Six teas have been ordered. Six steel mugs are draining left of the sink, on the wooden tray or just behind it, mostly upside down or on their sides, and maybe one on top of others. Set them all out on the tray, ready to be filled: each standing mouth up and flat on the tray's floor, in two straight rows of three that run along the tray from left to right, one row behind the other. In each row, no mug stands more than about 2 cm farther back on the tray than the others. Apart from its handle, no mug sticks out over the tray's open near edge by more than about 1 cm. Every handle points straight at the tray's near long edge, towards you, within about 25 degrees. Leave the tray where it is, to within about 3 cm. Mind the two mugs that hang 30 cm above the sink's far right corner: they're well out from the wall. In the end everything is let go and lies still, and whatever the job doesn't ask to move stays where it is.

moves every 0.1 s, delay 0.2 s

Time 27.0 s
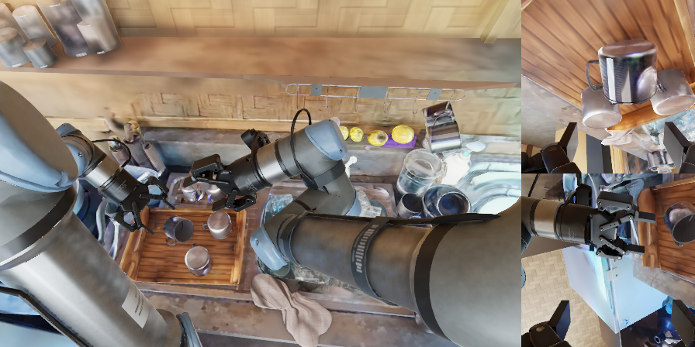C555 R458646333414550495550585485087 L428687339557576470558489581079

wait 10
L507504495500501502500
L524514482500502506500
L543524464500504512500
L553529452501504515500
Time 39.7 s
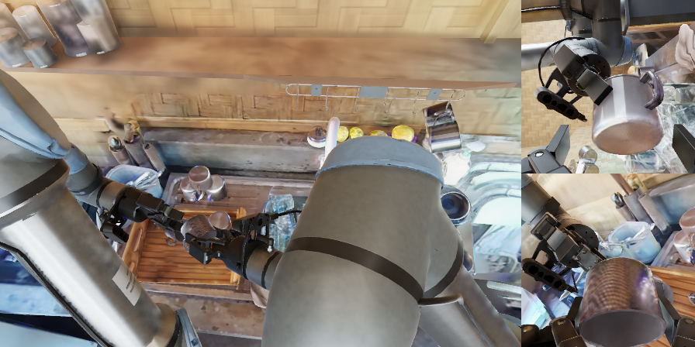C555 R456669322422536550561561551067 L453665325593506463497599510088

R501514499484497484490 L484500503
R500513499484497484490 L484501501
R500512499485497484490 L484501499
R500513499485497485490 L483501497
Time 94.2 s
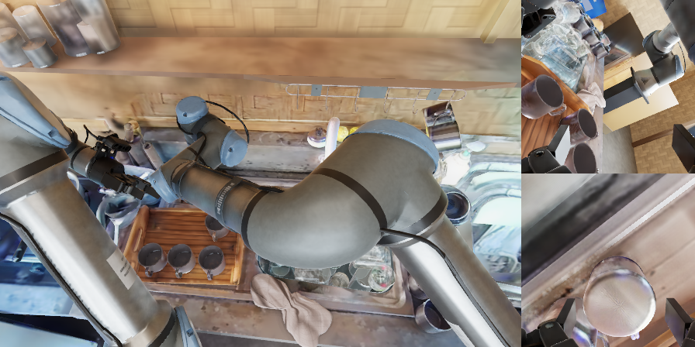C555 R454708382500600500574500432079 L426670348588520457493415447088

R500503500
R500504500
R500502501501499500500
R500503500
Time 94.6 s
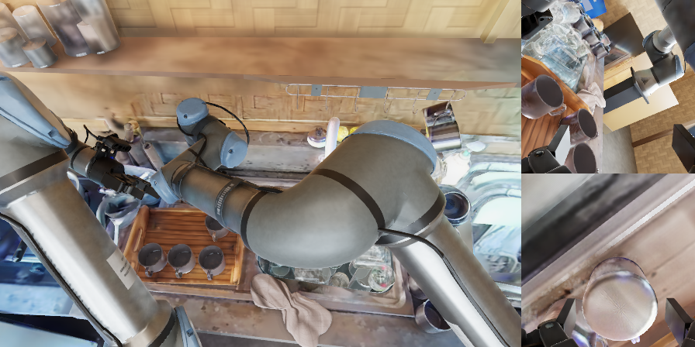C555 R454709382500600500574500433079 L426670348588520457493415447088

R500503500
R500503500
R500503500
R500503501500499500500
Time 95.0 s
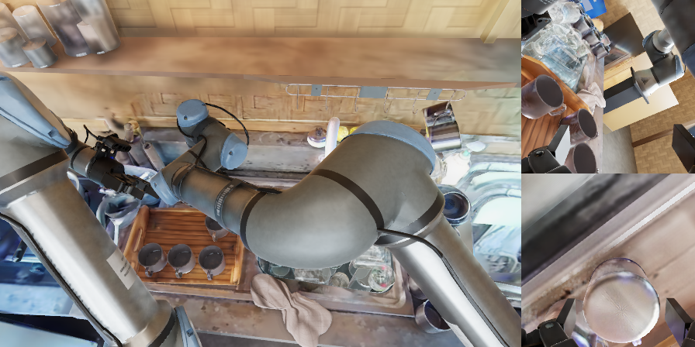C555 R454710382500600500575500433079 L426670348588520457493415447088

hold
hold
hold
hold
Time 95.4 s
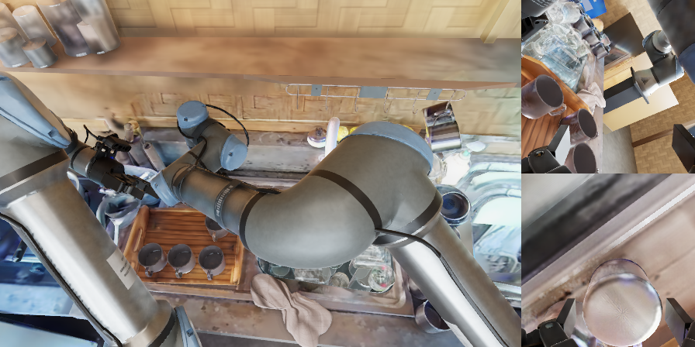C555 R453711382500600500575500434079 L426670348588520457493415447088

R500505500 L500501501504500499500
R500510500 L501502501508499498500
R500511500 L501502501511499497500
R501508499 L501502501511499497500
R501504499 L500502501511499497500
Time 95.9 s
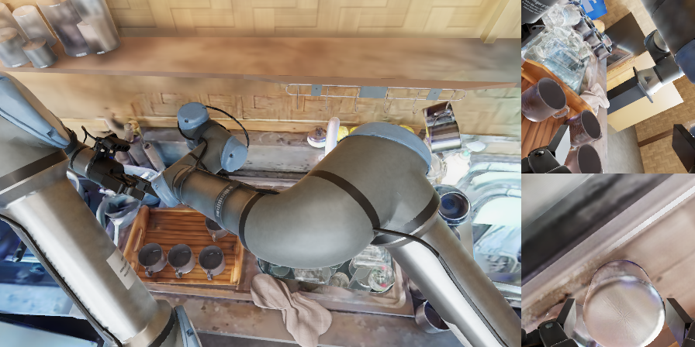C555 R453713382500600500575500434079 L426671348589521459492419442088

R501502499 L501502501511499497500
R501501500500500500460 L501502500511499497500
R500500500500500500460 L501502501511500497500
R500500500500500500460 L500503501511499497500
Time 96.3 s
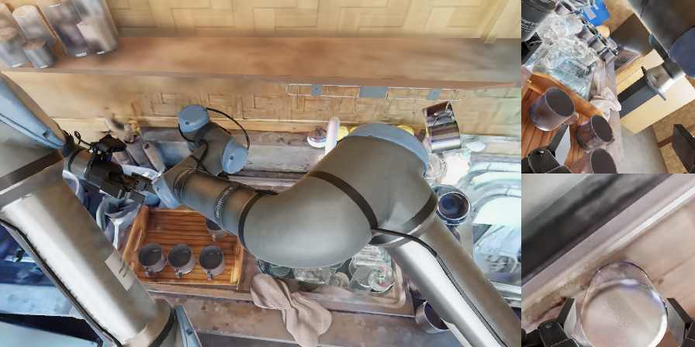C555 R453714382500600500575500434078 L426672348590523463490428431088

R500499499500500500468 L501503501511500497500
R500493500500500500468 L501503500509499497500
R500487500500500500468 L501502501506500498500
R500482500 L500502501504499499500
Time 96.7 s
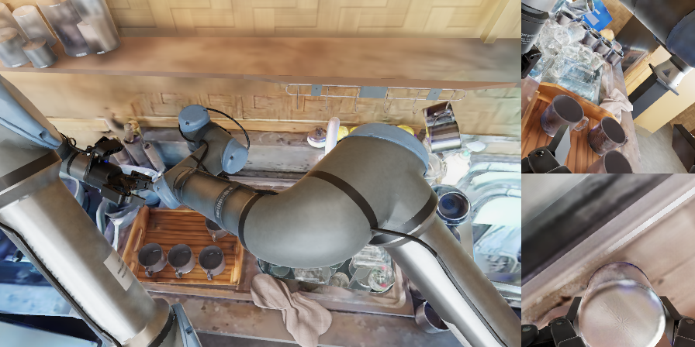C555 R453714382500600500575500434068 L427673349591525466488438422088

R499479501 L501502501504500499500
R499479501 L501503501504500499500
R499482501 L501502501504500499500
R498482500502498503490 L501503500504500499500
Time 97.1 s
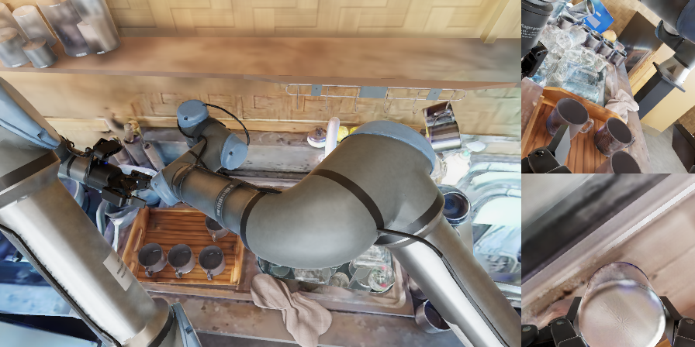C555 R454710382501600500575500434068 L427673349591525468487443419088

R497481499503496505490 L501503500505500499500
R497480497504495506490 L500503501506500499500
R498481498504495506490 L500502501506500499500
R497483495506494508490 L501502501506500499500
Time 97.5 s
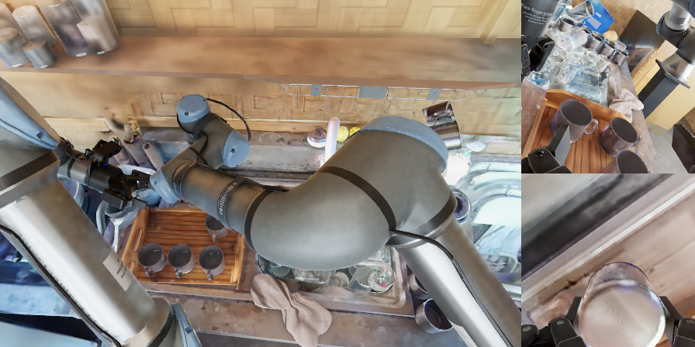C555 R453704381497600502577504436068 L427674349592526469486448416088

R496483492507492510490 L501502501507499499500
R496484490508491511490 L501503501507499498500
R495486489507491510490 L500502500508500498500
R494488488507491510490 L501503500508500498500
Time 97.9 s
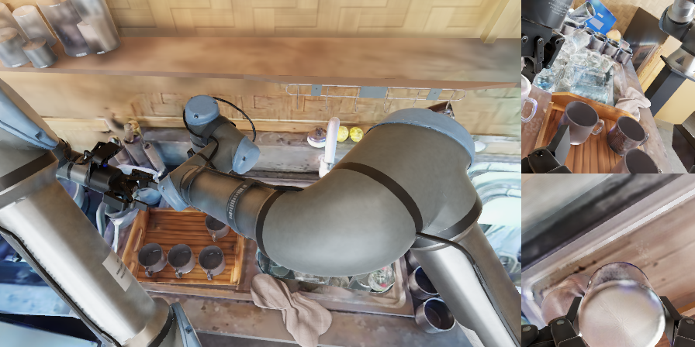C555 R453699379487599508581516444068 L427675349592527472486455412088

R494489487507491510490 L501503500508500499500
R494489486508491511490 L501503501507500499500
R495489486508491511490 L500502501507500499500
R495490487507491510490 L500503501507500498500
